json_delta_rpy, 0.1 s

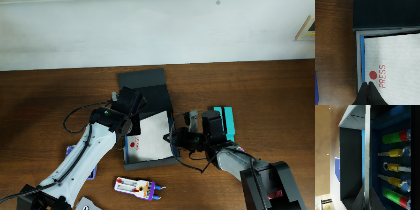R 383 -39 94, 31 83 -47, 2 -50 -87, 3. L 406 101 154, 37 4 -93, 8 -100 -1, 0. Camera 60 -7 941, 47 0 -88, -3 -100 -1

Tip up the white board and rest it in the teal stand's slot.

{"right": {"position": {"x": 0.1, "y": -0.2, "z": 7.1}, "rotation": {"roll": -0.5, "pitch": 0.2, "yaw": -0.4}, "grip": 0.00}, "left": {"position": {"x": -0.4, "y": 8.0, "z": 2.6}, "rotation": {"roll": 0.2, "pitch": 0.3, "yaw": 0.1}}}
